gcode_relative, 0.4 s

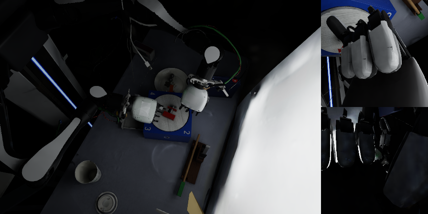R 357 91 146, -2 85 -52, -100 -2 1, 69, tips 41 119 73, 46 24 80, 26 77 10, 41 75 -2, 54 74 -18. L 503 202 154, -51 35 -79, 3 -91 -42, 23, tips 40 -95 74, 40 -45 77, 23 -72 14, 36 -75 1, 53 -72 -12. Camera 560 -223 948, -18 37 -91, 90 44 0

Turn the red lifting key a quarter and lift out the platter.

T1 G91 G1 X50.3 Y-0.3 Z-4.8 A-0.5 B-0.2 C0.2 S65.8
T2 G91 G1 X-0.4 Y-0.5 Z0.0 A-0.1 B0.0 C-0.1 S19.4
